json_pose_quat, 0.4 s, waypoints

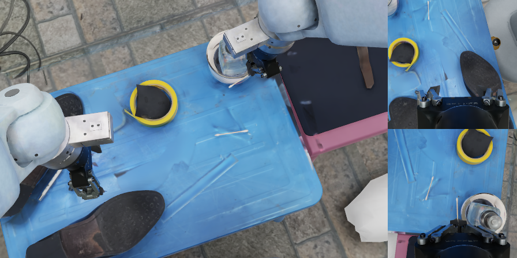R 467 -245 119, 9 7 -99, 100 -2 8, 2. L 405 92 177, -6 -16 -99, -94 35 0, 70. Camera 123 54 1196, 26 -13 -96, -46 -89 0
{"right": {"position": [0.467, -0.245, 0.119], "rotation": [0.004, 0.713, 0.699, 0.056], "gripper": 0.002}, "left": {"position": [0.405, 0.092, 0.177], "rotation": [0.070, 0.569, -0.818, 0.047], "gripper": 0.070}}

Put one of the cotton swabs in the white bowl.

{"right": {"position": [0.488, -0.244, 0.135], "rotation": [0.108, 0.726, 0.679, -0.014], "gripper": 0.000}, "left": {"position": [0.405, 0.090, 0.177], "rotation": [0.070, 0.570, -0.817, 0.048]}}
